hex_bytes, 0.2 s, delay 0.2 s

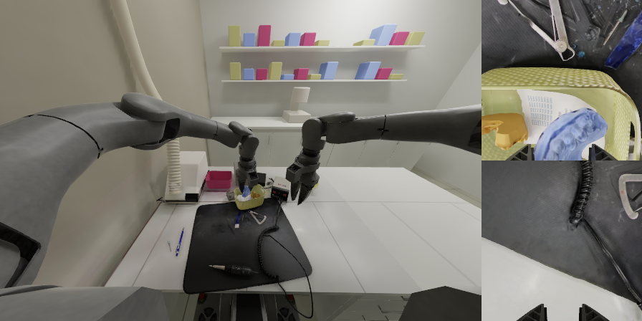R 256 467 442, 0 100 0, -53 0 85, 23. L 28 524 575, 0 98 21, -95 7 -31, 39. Base. Camera 646, 0 50 86, 100 0 0

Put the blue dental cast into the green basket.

800800800800800800CF87DA80995F7FF7F97FDFFF800800800
